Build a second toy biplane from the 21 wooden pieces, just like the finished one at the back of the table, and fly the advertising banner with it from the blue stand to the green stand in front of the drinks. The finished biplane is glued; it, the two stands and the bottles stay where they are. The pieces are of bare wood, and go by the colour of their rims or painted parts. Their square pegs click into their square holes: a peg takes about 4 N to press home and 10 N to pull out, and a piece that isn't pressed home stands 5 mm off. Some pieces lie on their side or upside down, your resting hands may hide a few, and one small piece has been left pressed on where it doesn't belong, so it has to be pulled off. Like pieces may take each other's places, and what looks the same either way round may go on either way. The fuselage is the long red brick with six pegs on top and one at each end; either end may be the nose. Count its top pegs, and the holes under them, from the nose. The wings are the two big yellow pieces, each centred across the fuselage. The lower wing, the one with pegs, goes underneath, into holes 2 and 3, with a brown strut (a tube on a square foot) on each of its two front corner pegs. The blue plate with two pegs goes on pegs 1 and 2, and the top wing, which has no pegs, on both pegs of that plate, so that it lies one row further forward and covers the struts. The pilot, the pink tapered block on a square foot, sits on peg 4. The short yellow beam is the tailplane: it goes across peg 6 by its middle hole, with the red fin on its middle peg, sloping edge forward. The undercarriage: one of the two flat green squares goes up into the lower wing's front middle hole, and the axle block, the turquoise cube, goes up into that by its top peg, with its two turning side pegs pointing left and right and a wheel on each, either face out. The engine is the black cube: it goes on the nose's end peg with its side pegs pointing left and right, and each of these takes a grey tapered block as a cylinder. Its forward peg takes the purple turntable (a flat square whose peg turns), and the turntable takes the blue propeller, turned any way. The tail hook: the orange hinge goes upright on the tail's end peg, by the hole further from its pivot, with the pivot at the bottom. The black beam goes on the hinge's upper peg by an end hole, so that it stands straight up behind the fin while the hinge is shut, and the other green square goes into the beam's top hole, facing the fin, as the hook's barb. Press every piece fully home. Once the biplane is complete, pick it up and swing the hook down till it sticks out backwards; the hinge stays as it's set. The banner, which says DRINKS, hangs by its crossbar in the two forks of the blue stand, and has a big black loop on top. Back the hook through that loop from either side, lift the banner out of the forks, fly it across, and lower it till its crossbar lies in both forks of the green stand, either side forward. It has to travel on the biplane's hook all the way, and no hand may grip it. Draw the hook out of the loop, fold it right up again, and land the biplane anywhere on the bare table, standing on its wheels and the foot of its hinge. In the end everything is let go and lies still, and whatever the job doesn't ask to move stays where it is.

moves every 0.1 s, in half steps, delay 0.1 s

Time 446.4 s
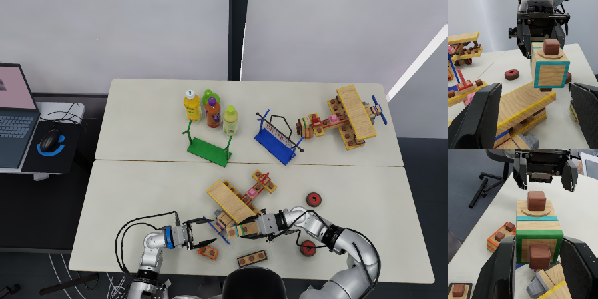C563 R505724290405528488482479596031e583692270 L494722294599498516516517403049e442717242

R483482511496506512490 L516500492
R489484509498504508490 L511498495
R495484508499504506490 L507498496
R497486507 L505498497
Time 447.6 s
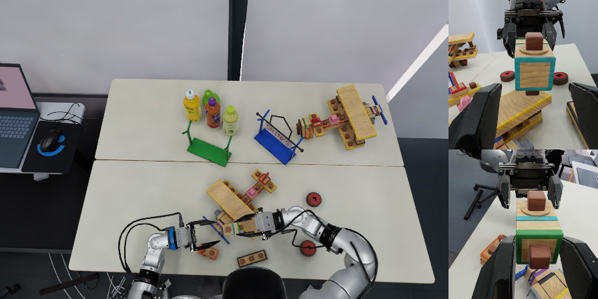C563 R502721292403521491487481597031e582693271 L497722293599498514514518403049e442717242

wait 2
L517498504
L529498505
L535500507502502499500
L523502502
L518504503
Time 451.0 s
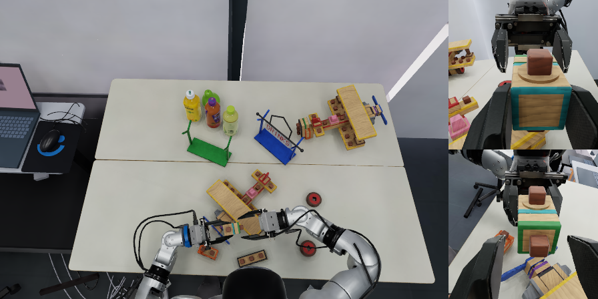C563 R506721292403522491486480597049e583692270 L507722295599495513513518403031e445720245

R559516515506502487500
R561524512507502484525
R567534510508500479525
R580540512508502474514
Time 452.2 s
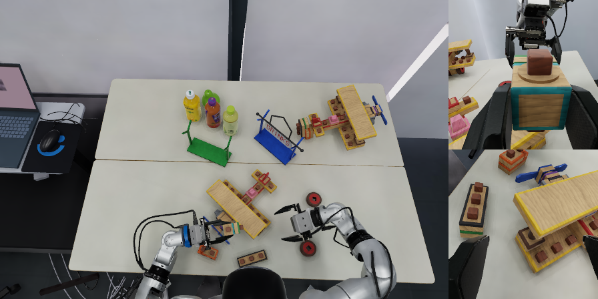C563 R537735295414551493477475594073e588688263 L507721295599495513514518403031e445720245

R559534492499500479500
R562534485498500478500
R568538481496500474500
R581544476494500468500
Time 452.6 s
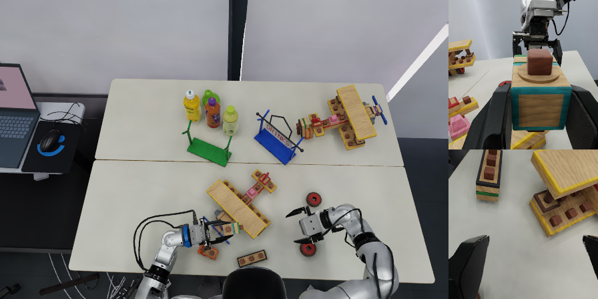C563 R548740294422562493473477594073e589688261 L507721295599495513514518403031e445720245

R578542471493498466500
R570536469493498469500
R559530470492498472500
R550526474492500476500
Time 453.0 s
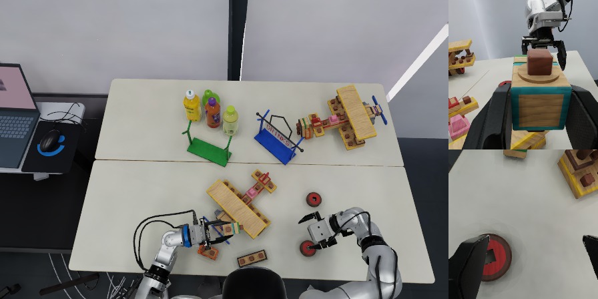C563 R559746291432573490468483593073e590687260 L507721295599495513514518403031e445720245

R535520481493500485500
R528520480493502485500
R523520481493502485500
R522520479492502486500
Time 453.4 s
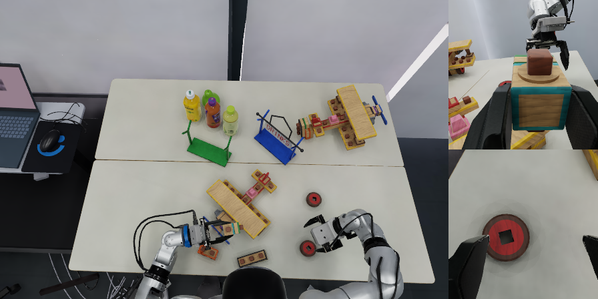C563 R565749288440579488465488593073e590686259 L507721295599495513514518403031e445720245

R521518480493502488500
R521518480493502488500
R520518478494502487500
R521518480494502487500
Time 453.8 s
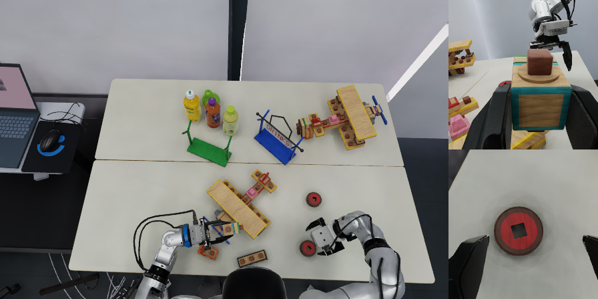C563 R567751286444582486464492593073e591686258 L507721295599495513514518403031e445720245

R518514484494502490500
R513512487494502494500
R511508491495502496500
R509508492
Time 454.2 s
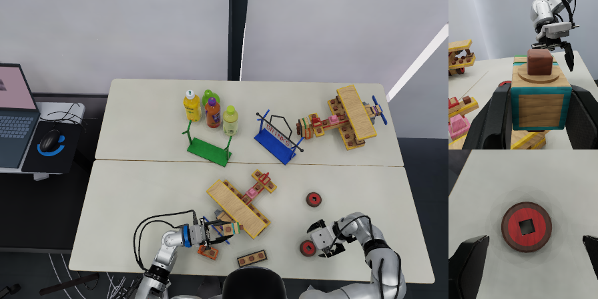C563 R568752284448584484463494593073e591685258 L507721295599495513514518403031e445720245

R508508490
R509506492
R509506492
R507504496
R505502497
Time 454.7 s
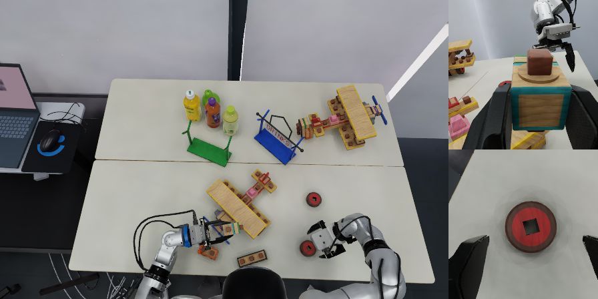C563 R568753283448584483464496593073e591686258 L507721295599495513514518403031e445720245

hold
hold
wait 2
R494514499
R490528499
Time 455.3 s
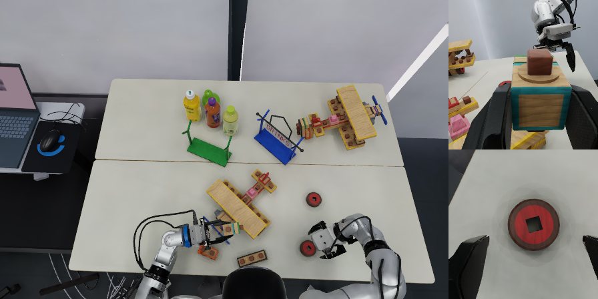C563 R569753283449584483464497593073e591686258 L507721295599495513514518403031e445720245

R487536498
R488534500
R492528498
R494518499
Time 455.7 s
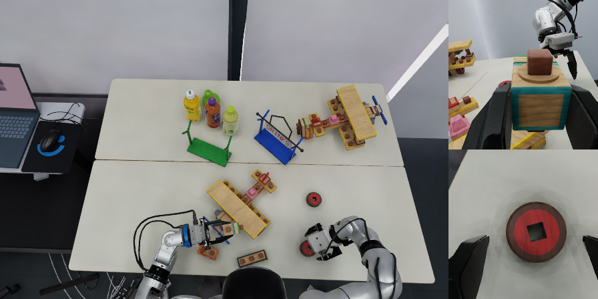C563 R567758282449584483464497593073e590688259 L507721295599495513514518403031e445720245

R496514500
R494514501
R493516500
R493516500
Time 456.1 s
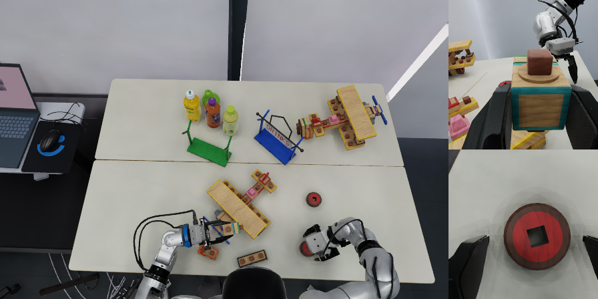C563 R566761282449584483464497593073e590690259 L507721295599495513514518403031e445720245

R493518500
R494512499
R497506499500500500464
R497502499500500500464
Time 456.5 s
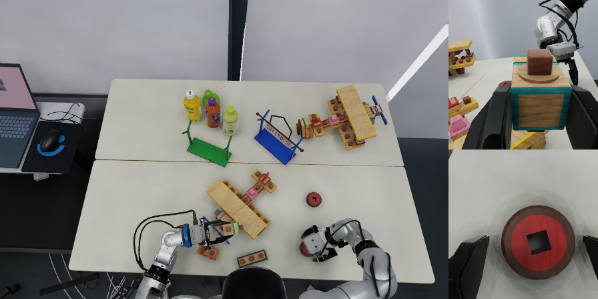C563 R566763282449584483464497593067e589692260 L507721295599495513514518403031e445720245

R498502501500500500477
R500502500500500500486
R500502500500500500486
R497502499500500500486
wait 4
R497482502 L495502503503502508490
R492464503 L491504505502502515490
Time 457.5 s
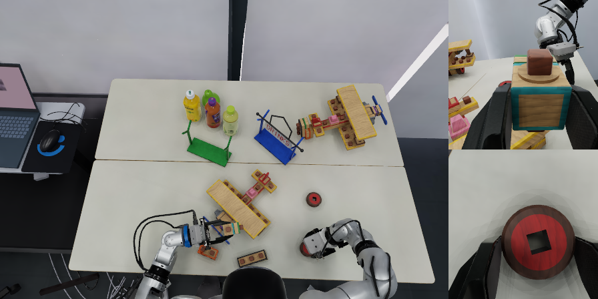C563 R566763282449584484464497593052e589691259 L507721295599495513514518403031e445720245

R473444505506492506490 L485508507505502523490
R454434512512486512490 L485510507505504527490
R455448511512486512490 L489508505505504520490
R449450513515482512490 L491508505504504518490
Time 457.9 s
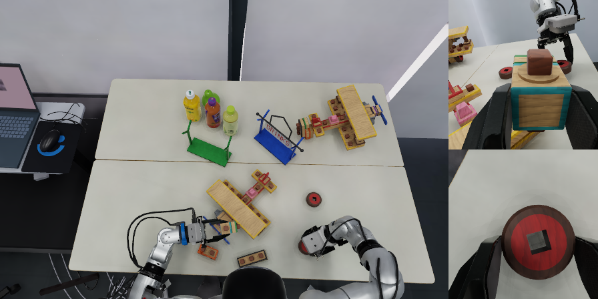C563 R562756283448584484460492591052e591686258 L504723296599507512510521403031e442717246

R440450513516480514490 L489510505504504521490
R438448517518478515490 L487510506505502523490
R434450515518478515490 L489510505505502523490
R432450516518478515490 L490510506505502520490
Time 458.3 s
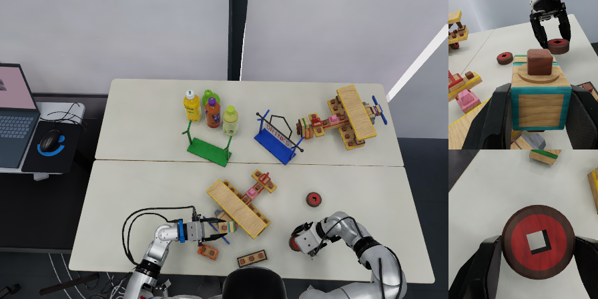C563 R554749285445582485452484586052e591684258 L502725296598517510506523403031e440714247

R431450517518478515490 L490510506505504520490
R428452516518478515490 L488510507504504521490
R423452517519478516490 L485512507504502521490
R425454516519478516490 L487512506504502521490
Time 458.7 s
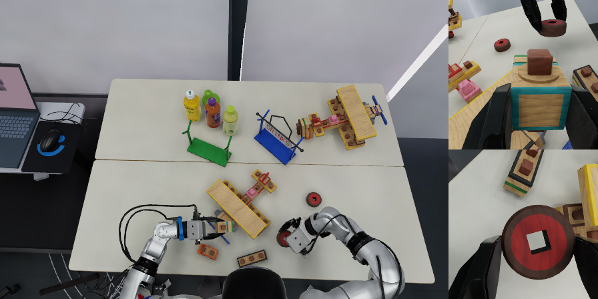C563 R544742287441579485443472577052e590683261 L500727297596527509502526404031e439712249

R425456516519478516490 L489512505504502521490
R423456517521476515490 L490510506504504521490
R430458515520478513490 L489512505503504520490
R431460517520478513490 L489512505505502520490
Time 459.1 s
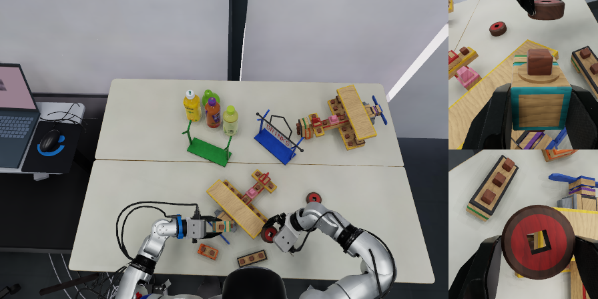C563 R529735291436575485436458564052e586684267 L498729298592539508496528404031e437709250

R426460517521476515490e471520537 L487514506505502523490
R433462518520478513490e472520534 L490510506504502518490
R436462523523480514490 L488510507503502520490
R434464522523478514490 L487512506504502521490
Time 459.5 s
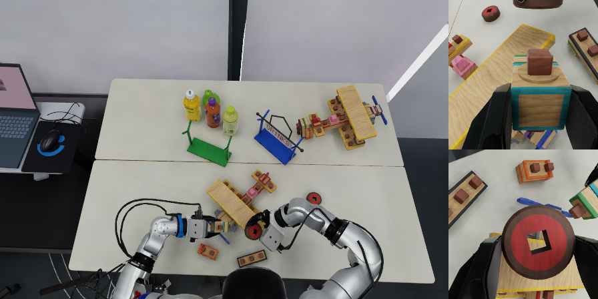C563 R517731293432571482432448551052e581687273 L496731298587549507491529405031e437707252

R442468517520478513490 L487510506503502520490
R449474517520480513490 L490510506504502518490
R456478516520482513490 L490510506504502518490
R455478514518482515490 L490508506504502518490
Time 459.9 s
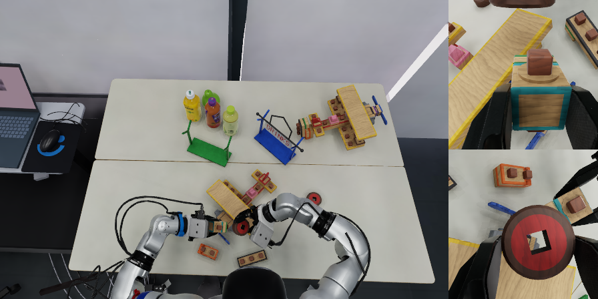C563 R507728295430569481430439537052e576689278 L494733299581558506486529405031e436705253

R465478512516486511490 L491506505503500512490
R471484511514488510490 L491506505502500511490
R473488510512488509490 L493504507502500511490
R475490509512490509490 L493504507502500511490
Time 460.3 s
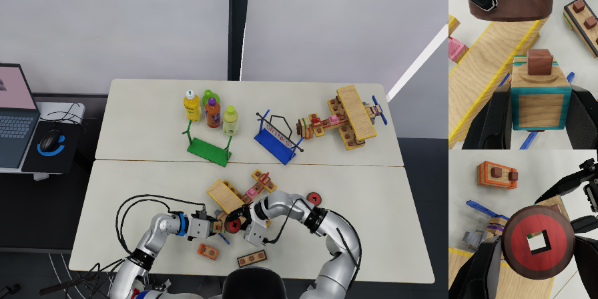C563 R502727297428567480431434528052e572690281 L493734299578562506483529406031e436704254

R479488508511490507490 L491504505504500510490
R481488507510490508490 L491504505504500510490
R478488506510490508490 L493502507504500510490
R480488505510492508490 L494502506503500508490
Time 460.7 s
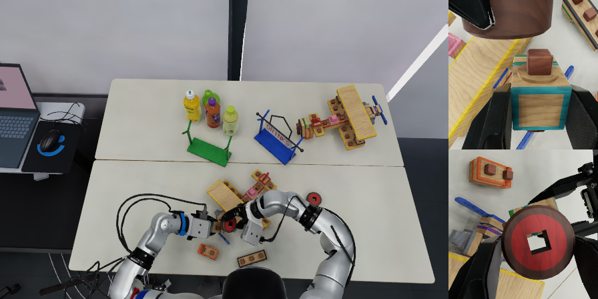C563 R498728298427565479431430521052e568691282 L492735299575566506481529406031e436703254

R486486504509494506490 L494502506
R490484504506496506490 L494500506
R492484503503498505490 L494498506
R492484503 L494498506
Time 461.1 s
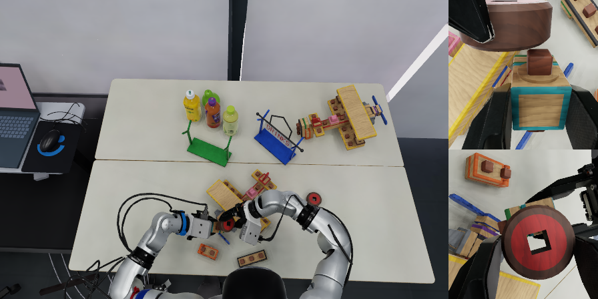C563 R497729299427565478432429518052e567692283 L492735299574568505480529406031e436703255

R491484501 L496498505
R491482501503498505490 L498498504
R493486500 L498498504
R494490499
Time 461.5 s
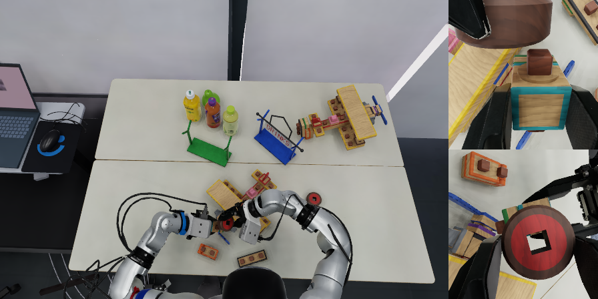C563 R497728299426564479432428517052e567692283 L491735300573568506480529407031e436703255

R497494499
R499496498
hold
hold
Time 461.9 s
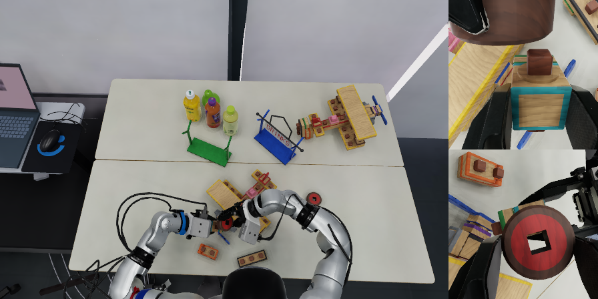C563 R496727299426564479433427516052e567692283 L491735300573568506480530407031e436703255

hold
hold
R497504492498504501490
R494506487498506504490
R494506487498506504490
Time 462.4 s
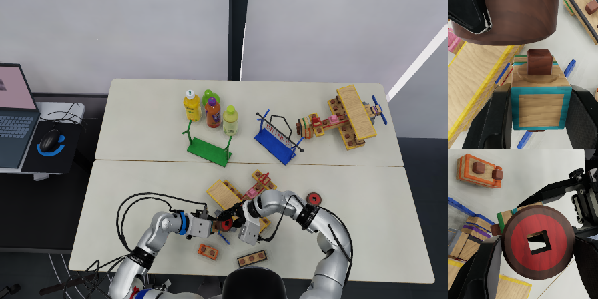C563 R495727298425563479434427518052e567692283 L491735300573568506480530407031e436703255

R495508489499504503490
R495508489498504501490
R494508487497506502490
R496508490
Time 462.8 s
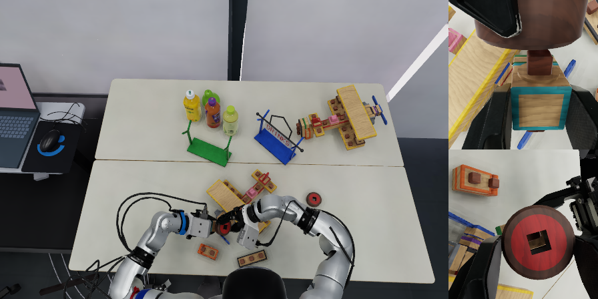C563 R494727296423561480436426520052e568693282 L491735300573568506480530407031e436703255

R498508497
R498508501
R499508503
R497510502
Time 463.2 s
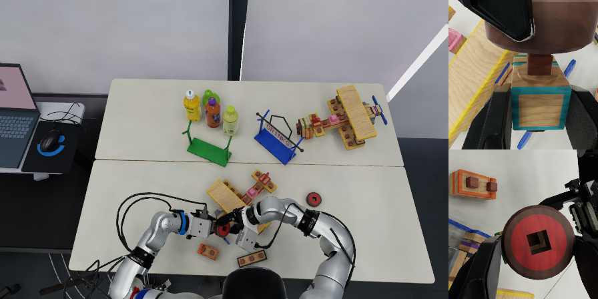C563 R493727295422560480437425522052e569694282 L491735300573568506480530407031e436703255

R498510501
R498510501
R501510502
R501510502
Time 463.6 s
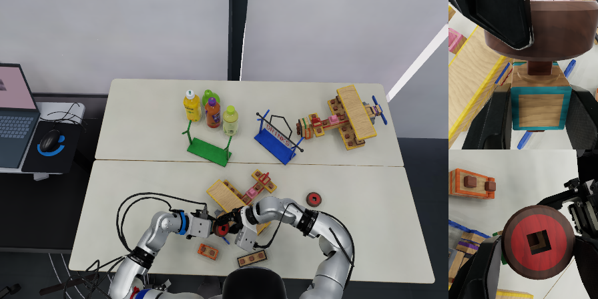C563 R493727295422559481438425522052e568694282 L491735300573568506480530407031e436703255

R502510499
R501508497
R502506499
hold
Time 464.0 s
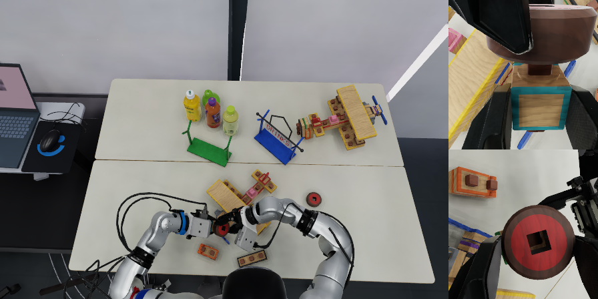C563 R493728295422560481437426522052e568694282 L491735300573568506480530407031e436703255

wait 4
R499502498
R499504498502498499490
hold
R498502501
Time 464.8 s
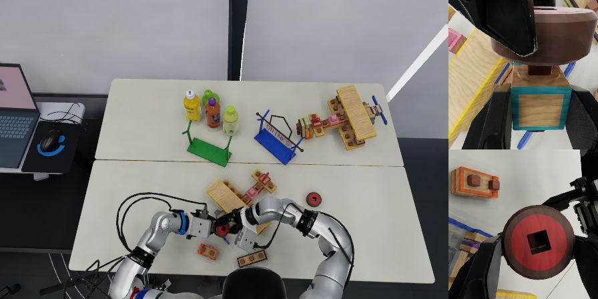C563 R493729295423560481437426522052e568694282 L491735300573568506480530407031e436703255

hold
R497500502
R497500502
hold
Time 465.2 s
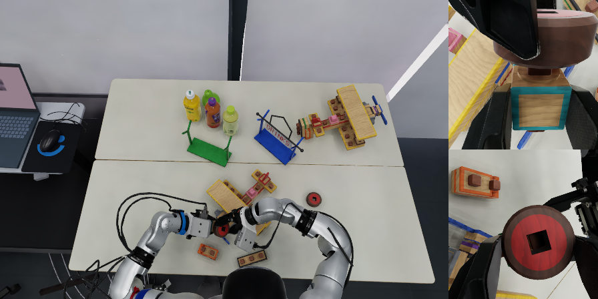C563 R493729295423560480436426521052e568694282 L491735300573568506480530407031e436703255

R498502504
hold
R498502504
R498502504
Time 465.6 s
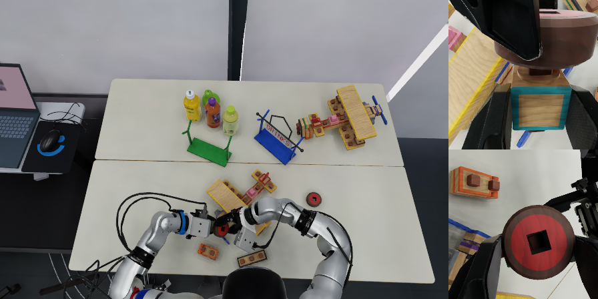C563 R492730295423560480437426521052e567695282 L491735300572569507481529406031e436702255

R498502504
hold
L503498498
L503498498
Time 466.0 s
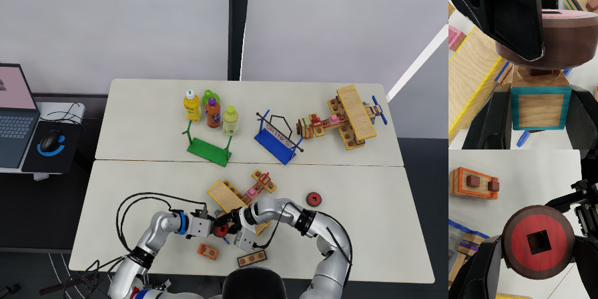C563 R492730295423560479437425521052e567695282 L491735300572569507481529406031e436702255

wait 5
R503496501
R506492499
R508492497
R509492499
R504492500508492497490
R503492501516484492490 L497502502
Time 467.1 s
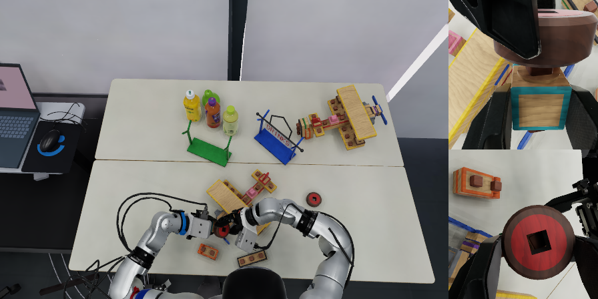C563 R493729294423561480436426520052e568694282 L491735300573568506479530407031e436702255

R502492499524476490490 L497504502
R503496501525474487490 L497504502
R504500500522474486490 L497504502
R503500501522474486490 L497504502
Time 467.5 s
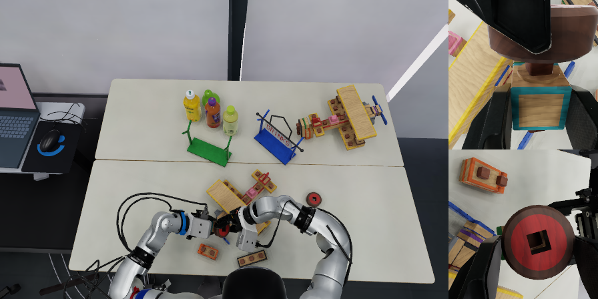C563 R494728295430568479430428502052e566691283 L491735300573568506480530407031e436702255

R504502502515484491490
R501502502509492495490
R500504504
R499502503
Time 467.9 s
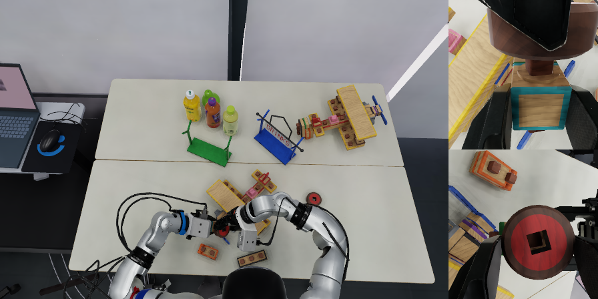C563 R494729295435573478428432490052e564690285 L491735300573568506480530407031e436702255

R499502503
R499500503
hold
hold
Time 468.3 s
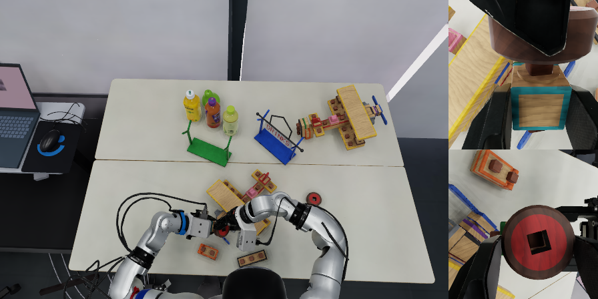C563 R494729296435573478427432490052e563690285 L491735300573568506480530407031e436703255

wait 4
R498500501
R497502499501502497490
hold
hold
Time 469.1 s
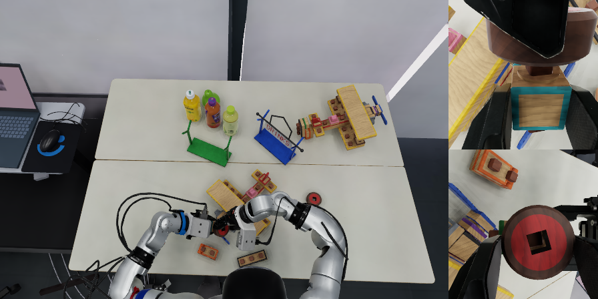C563 R493729296435573479427433490052e563690285 L491735300573568506480530407031e436703255

R499504498
R499504498
R498504501
R498504501
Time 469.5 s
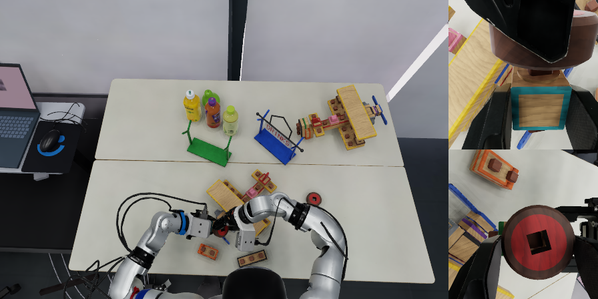C563 R493729296436574479426433490052e563690285 L491735300573568506480530407031e436703255

R498504501
R499504503
R499504503
R497504502
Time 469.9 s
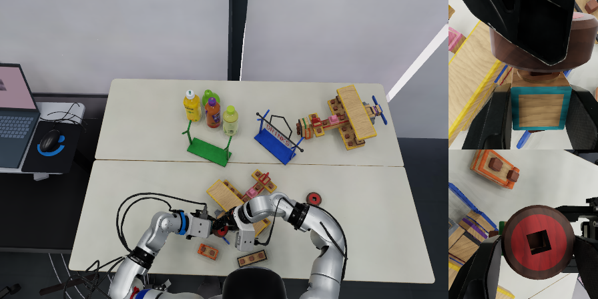C563 R493730296436574479426433490052e562690285 L491735300573569507480530407031e436703255

hold
hold
hold
hold
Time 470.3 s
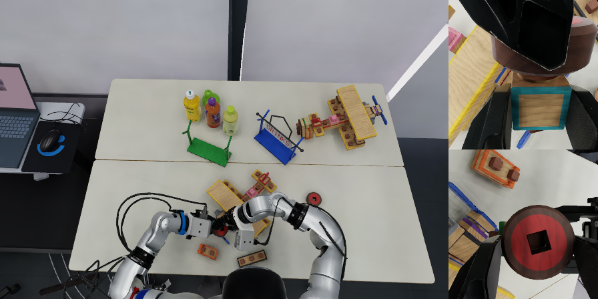C563 R493730296436574479426434490052e562690285 L491735300573568507480530407031e436703255

R497504502 L502498499
R496506505 L504496500
R496510505 L508492497501504497490
R496510505 L511488495501504494490
R496510505 L511488495504506495490
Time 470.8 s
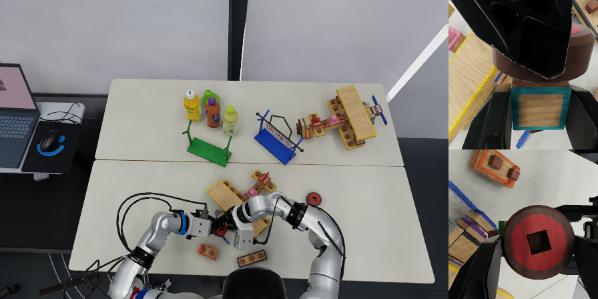C563 R492731297436574479426433489052e561690286 L491735300572569507481529406031e436703255

R496510505 L511488495504506495490
R498506504 L508490497502504496490
R497506502 L508490497502504496490
R497504502 L508490497504504495490
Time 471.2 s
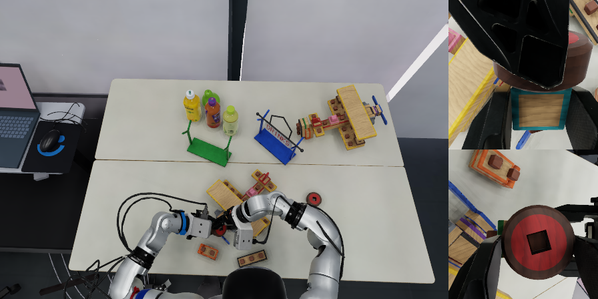C563 R492731297436574478427433489052e561691286 L491735300572569506480529406031e436703255

R498504501 L509490499504504495490
R499504503 L509488499504504495490
R497502502 L509488499504504495490
R498502504 L509488499504504495490
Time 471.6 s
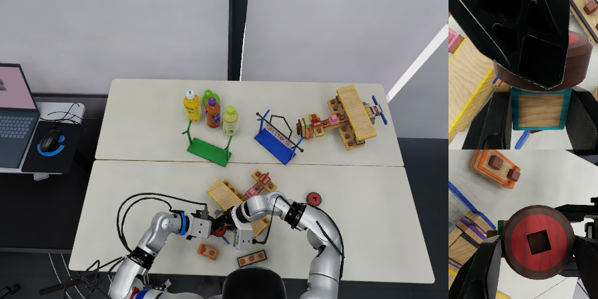C563 R492732296436574478427433489052e560691286 L491736299572569506480529406031e436703255

R498502504 L509488499504504495490
R498502504502500499490 L506492501502502496490
R498502504503496498490 L501496502502500499490
L501496502
R500500500 L501496502
R500498500 L501498502
